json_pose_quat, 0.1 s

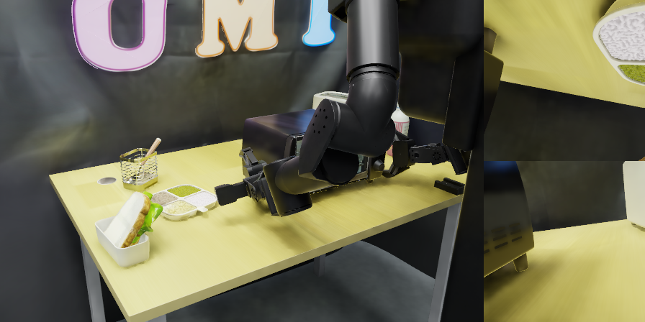R 282 -156 78, 94 25 -21, -24 9 -97, 107. L 361 266 73, 94 -26 -22, 26 14 96, 107. Camera -618 888 533, 80 -49 -34, -53 -85 0
{"right": {"position": [0.282, -0.156, 0.078], "rotation": [0.526, -0.580, 0.519, -0.342], "gripper": 0.107}, "left": {"position": [0.361, 0.266, 0.073], "rotation": [0.533, 0.569, 0.534, 0.327], "gripper": 0.107}}

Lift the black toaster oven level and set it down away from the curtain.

{"right": {"position": [0.274, -0.159, 0.113], "rotation": [0.501, -0.582, 0.545, -0.335]}, "left": {"position": [0.354, 0.273, 0.110], "rotation": [0.509, 0.567, 0.561, 0.322], "gripper": 0.106}}
